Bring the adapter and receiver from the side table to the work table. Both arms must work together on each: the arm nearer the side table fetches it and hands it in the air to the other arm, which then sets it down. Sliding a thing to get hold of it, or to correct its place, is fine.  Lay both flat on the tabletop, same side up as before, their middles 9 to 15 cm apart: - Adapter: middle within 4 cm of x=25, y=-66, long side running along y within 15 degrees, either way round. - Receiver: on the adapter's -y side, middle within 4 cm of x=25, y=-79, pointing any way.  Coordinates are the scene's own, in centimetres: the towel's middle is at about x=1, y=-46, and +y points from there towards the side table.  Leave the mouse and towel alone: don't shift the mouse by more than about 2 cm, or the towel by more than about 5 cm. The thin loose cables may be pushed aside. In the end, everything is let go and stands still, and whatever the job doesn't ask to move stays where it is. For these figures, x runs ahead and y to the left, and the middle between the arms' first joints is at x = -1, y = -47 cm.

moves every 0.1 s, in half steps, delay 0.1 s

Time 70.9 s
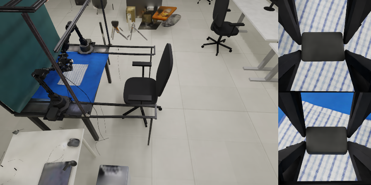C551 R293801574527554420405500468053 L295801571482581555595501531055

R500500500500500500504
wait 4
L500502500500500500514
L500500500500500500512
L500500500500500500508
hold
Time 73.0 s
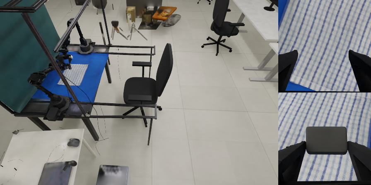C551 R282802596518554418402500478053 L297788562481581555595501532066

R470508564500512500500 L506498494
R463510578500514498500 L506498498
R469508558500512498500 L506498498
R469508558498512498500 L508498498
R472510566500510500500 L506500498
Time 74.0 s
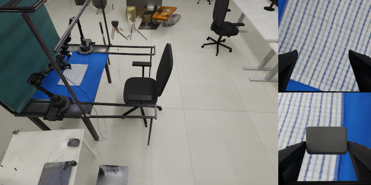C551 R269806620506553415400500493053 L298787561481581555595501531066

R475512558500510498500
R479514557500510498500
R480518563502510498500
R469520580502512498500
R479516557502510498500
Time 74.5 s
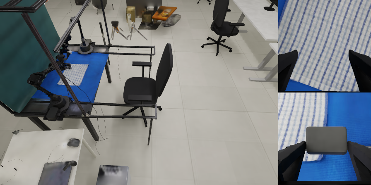C551 R262808633498553415400499502053 L298787561481581555595501531066

R483518557502510496500
R484520563502508496500
R473524580502512496500
R483522557502510494500
R487522555500508494500
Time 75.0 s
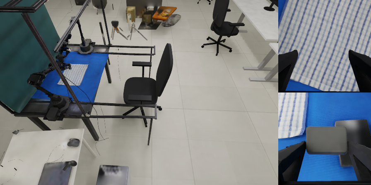C551 R253810647489553416401498512053 L298787561481581555595501531066

R486524561500508494500
R474524576500514494500
R483520555502510494500
R481526549500506496500
R479534547500504498500
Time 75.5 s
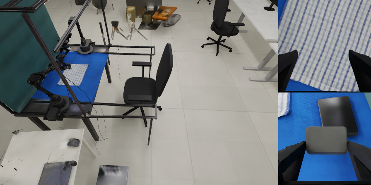C551 R249813658485553416401499517053 L298787561481581555595501531066

R475536552500506496500
R479532545500506496500
R492522527
R495522520
R497522516
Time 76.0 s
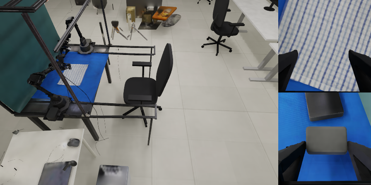C551 R244818666482553417402499520053 L298787561481581555595501531066

R497524518
R499522516
R499520512
R501518510
R501516512
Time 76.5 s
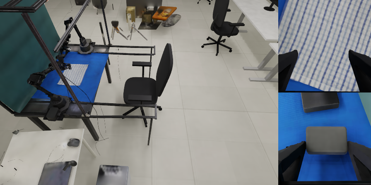C551 R242822669483553417402499520053 L298787561481581555595501531066

R501516512
R503514510
R504508506
R506506504
R508504502
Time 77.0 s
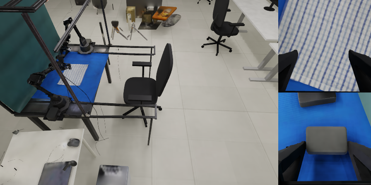C551 R241824670483553417402499520053 L298787561481581555595501531066

R508504504
R506504502
R508504502
R506502502
R504502500
R504502500
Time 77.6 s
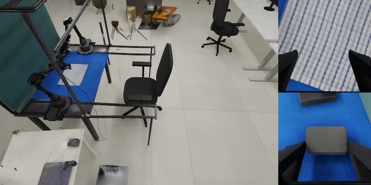C551 R241824671483553417402500520053 L298787561481581555595501531066

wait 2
R504506500500502500500
R508510500
R506510500
R502510500
R502512500
R500512502
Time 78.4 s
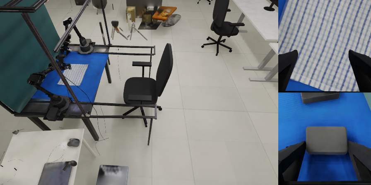C551 R242826670483553417402500521053 L298787561481581555595501531066

R500512502
R500512500
R498512500
R498512500
R500500500500500500500
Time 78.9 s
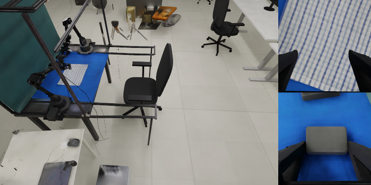C551 R243828670482552416402498520053 L298787561481581555595501531066

R500500500
R500500500
R500498500
R500496498
R500494498
R498494498
R498496500
R498496500500500502514
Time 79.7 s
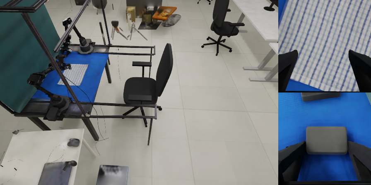C551 R243828670482552416402499520053 L298787561481581555595501531066

R498496500500500502514
R500496498500500500510
R498496498
hold
hold
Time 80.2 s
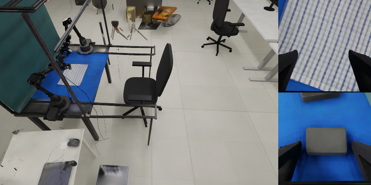C551 R242827670482552416402499520066 L298787561481581555595501531066

hold
R500482506
R503466512
R505436520
R506414530
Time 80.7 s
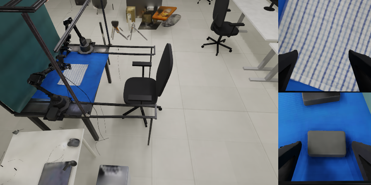C551 R243822671483552416402500520066 L298787561481581555595501531066

R508416530
R506426528
R499456520
R495478512
R490494507
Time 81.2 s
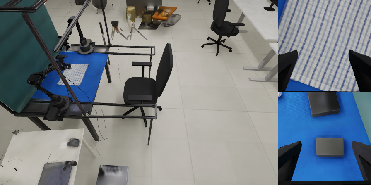C551 R245809675483552416402500520066 L298787561481581555595501531066

R490496507
R488496507
R488496507
R492498504
R496500502
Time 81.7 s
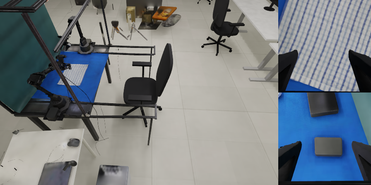C551 R244809676483552416402499520066 L298787561481581555595501531066

hold
hold
hold
hold
hold
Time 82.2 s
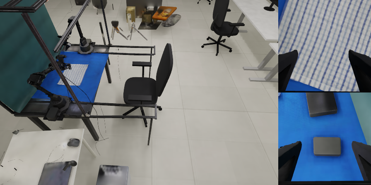C551 R244808676483552417402499520066 L298787561481581555595501531066

hold
hold
hold
hold
hold
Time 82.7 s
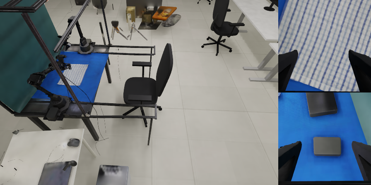C551 R244809676483552416402499520066 L298787561481581555595501531066

hold
hold
hold
hold
hold
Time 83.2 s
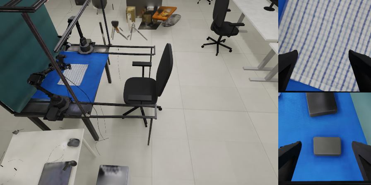C551 R244809676483552416402499520066 L298787561481581555595501531066

done
